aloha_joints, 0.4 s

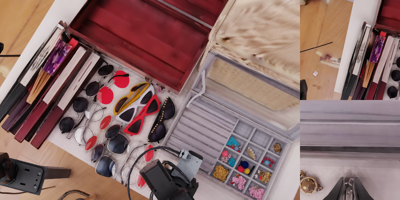R joints 49 74 30 -35 21 59, 170 -161 20, 40 -5 -91, -10 -100 1, 11. L joints 12 76 99 -83 7 11, 272 372 317, 51 5 -86, 10 -100 0, 98. Camera 139 -82 1093, 18 7 -98, 35 -94 0
[0.214, 1.334, 1.735, -1.446, 0.121, 0.198, 1.00, 0.860, 1.286, 0.531, -0.617, 0.371, 1.027, 0.12]

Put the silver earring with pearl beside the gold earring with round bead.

[0.214, 1.334, 1.735, -1.446, 0.121, 0.198, 1.00, 0.863, 1.293, 0.536, -0.610, 0.396, 1.043, 0.28]
